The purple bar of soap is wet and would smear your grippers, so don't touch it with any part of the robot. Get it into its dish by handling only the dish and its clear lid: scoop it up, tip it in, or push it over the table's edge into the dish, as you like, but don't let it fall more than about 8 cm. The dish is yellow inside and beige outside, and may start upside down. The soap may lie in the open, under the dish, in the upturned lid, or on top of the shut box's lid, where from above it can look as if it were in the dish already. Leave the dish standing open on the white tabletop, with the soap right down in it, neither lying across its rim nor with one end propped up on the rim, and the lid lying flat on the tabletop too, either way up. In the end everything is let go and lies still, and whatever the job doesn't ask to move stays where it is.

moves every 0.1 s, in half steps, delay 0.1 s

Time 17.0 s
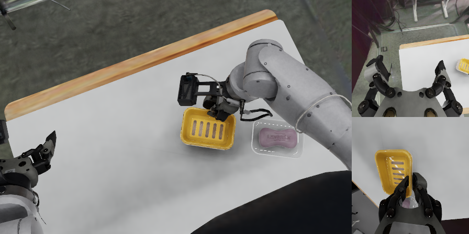C575 R517765324464593489513516598009e592691273 L422704295479559578597503524120e418677169

R497520501
R497514501
R497512501
R496510500
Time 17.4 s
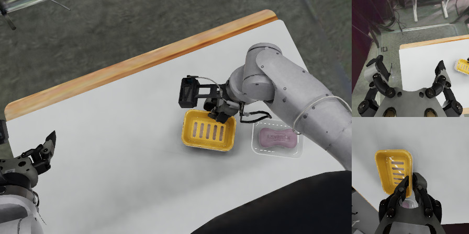C575 R517768324464593489513516598009e591691273 L422704295479559578597503524120e418677169

R497512501e499494508
R497512501e498492510
R502510505
R502506505
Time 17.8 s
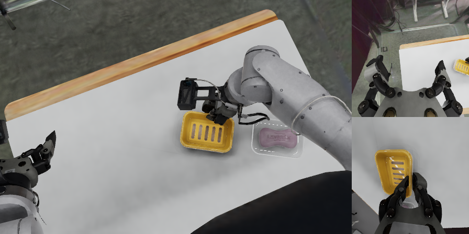C575 R517771323464593489513517598009e590690274 L422704295479559578597503524120e418677169

hold
hold
hold
R499498502501500498514
R499498502501500498510
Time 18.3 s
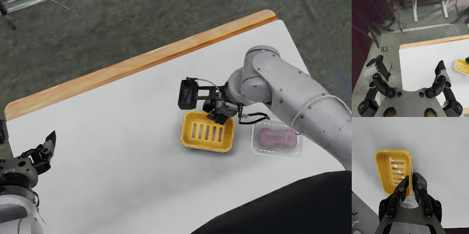C575 R517771324465593489513516598010e590690274 L422704295479559578597503524120e418677169

R497498501500500500507
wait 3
R500498500
R501494503
R500476504
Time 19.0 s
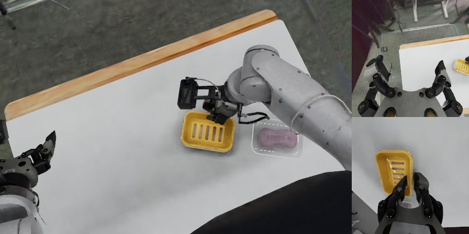C575 R517771324465593489513517598018e590690274 L422704295479559578597503524120e418677169

R501458509
R508434514
R515420516
R543442512
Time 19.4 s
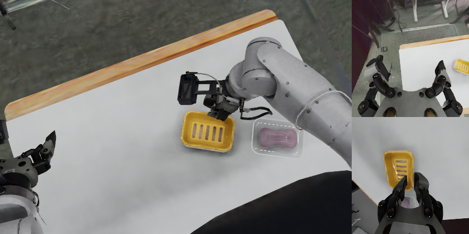C575 R518759325465593488513517598018e594688275 L422704295479559578597503524120e418677169

R566472505501500498500e564476505
R578494497498500495500e565474503
R579498499498500493500
R578498497
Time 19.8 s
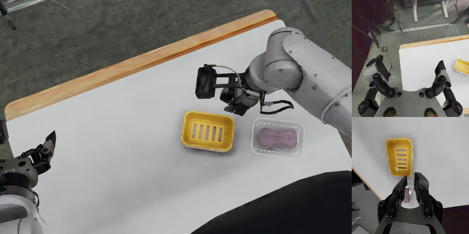C575 R530755325466593488513518598018e605684275 L422704295479559578597503524120e418677169

R577504494
R579504495497500497500e558470494
R581502494e556464497
R582502498498500493500
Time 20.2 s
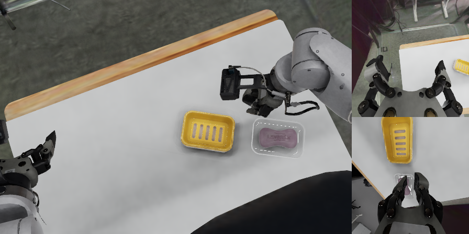C575 R544755324466593486513519597018e614680273 L422704295479559578597503524120e418677169

R579502495498500493500
R573502493
R566500495499502497500
R551500495
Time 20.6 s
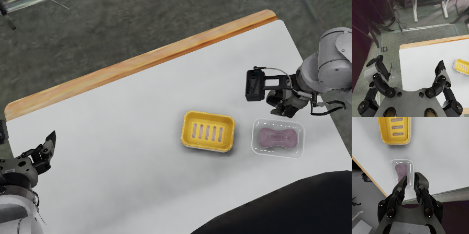C575 R557755323469594485514520597018e622675272 L422704295479559578597503524120e418677169

R536512496
R525520496498500499500e508488503
R523522496e504490506
R522516499
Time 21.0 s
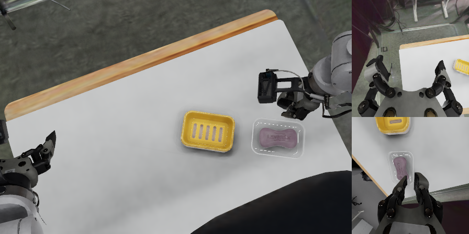C575 R562758322469594484514521597018e625673271 L422704295479559578597503524120e418677169

R516512502
R515512499
R514514497
R514514497499500497500
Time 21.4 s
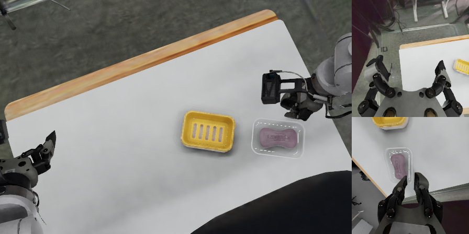C575 R564760322469594485514521597018e625673271 L422704295479559578597503524120e418677169

R514514497e502492507
R508510496e504488508
R508502501
R506498502
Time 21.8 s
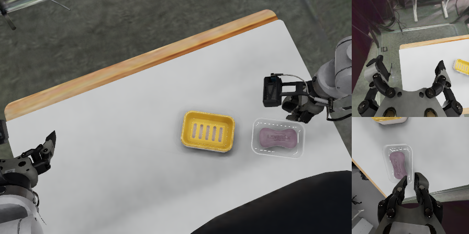C575 R566762321470594484514521597018e625672271 L422704295479559578597503524120e418677169

R504500501
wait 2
R497510503
R489520507
R481526506
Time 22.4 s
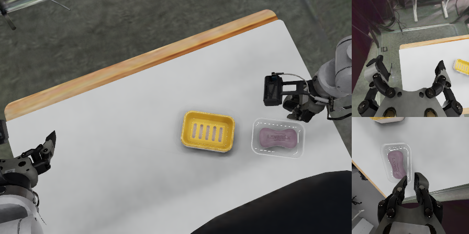C575 R566764322470594484514521597018e624673272 L422704295479559578597503524120e418677169

R477526504
R481526499
R484524496
R491520495e490500509
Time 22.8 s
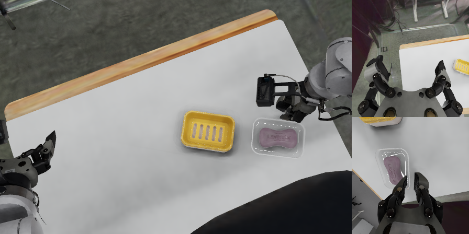C575 R562769323470594484514521597018e621675273 L422704295479559578597503524120e418677169

R493516495e492496510
R498514499
R497514501
R492514497
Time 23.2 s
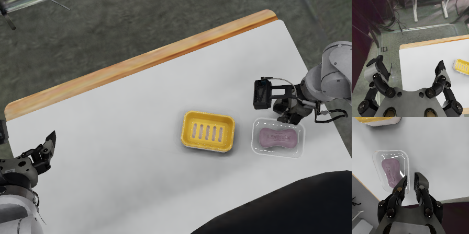C575 R562772322470594484514521597018e619676274 L422704295479559578597503524120e418677169

R493510495
R496506494500500500491
R496502492500500500491
R498502493498498499485e504490508
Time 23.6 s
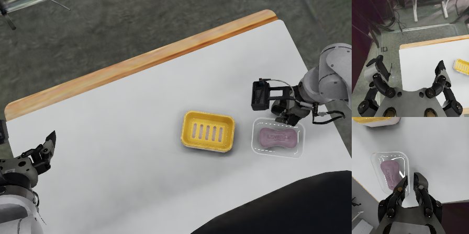C575 R560773322470594484514521597010e619676274 L422704295479559578597503524120e418677169

R501500496498500499490e504490508
R503498503
hold
hold
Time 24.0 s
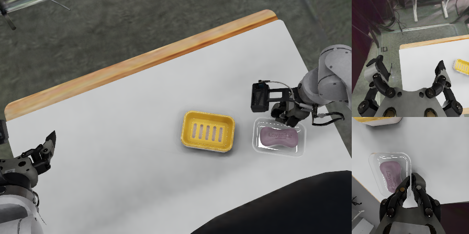C575 R561773321470594483514522597002e620675274 L422704295479559578597503524120e418677169

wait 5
R500484500507500498498
R500470500513500499498
R503450499520498497498
R505438498525498495498
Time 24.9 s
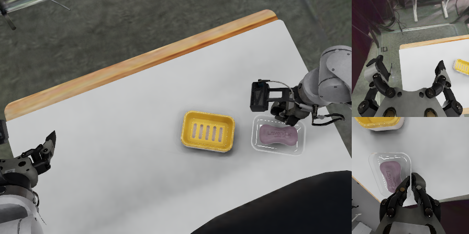C575 R560767322471595492515513598002e624672273 L422704295479559578597503524120e418677169

R484438503530498494498
R469446508532498495498
R445464511531496497498
R436478517531498497498
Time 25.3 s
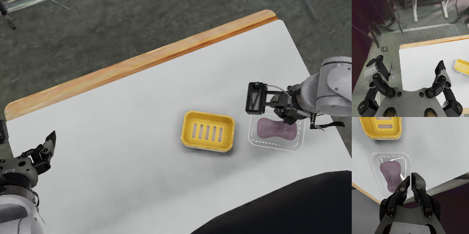C575 R555756326476596515515489598002e628669271 L422704295479559578597503524120e418677169

R449492505518498498498
R445492505517496500498
R440488518525498496498
R446490508518498498498
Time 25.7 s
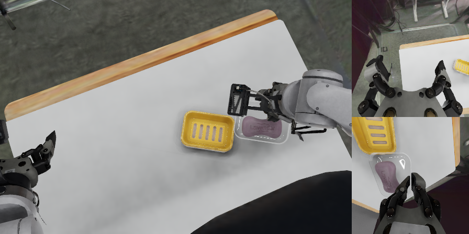C575 R545754329478593531514472595002e624672272 L422704295479559578597503524120e418677169

R444490507517498500498
R439486520527500497498
R445490510517498500498
R445492503515496499498
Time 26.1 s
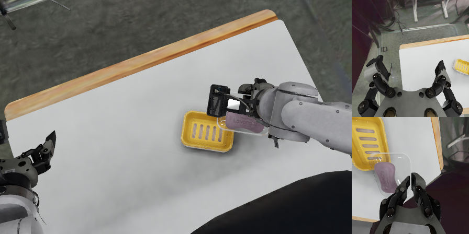C575 R535752332479588543514459590002e618677273 L422704295479559578597503524120e418677169

R452490514520498497498
R448492508518498498498
R469496503509500499498
R473496503509500499498
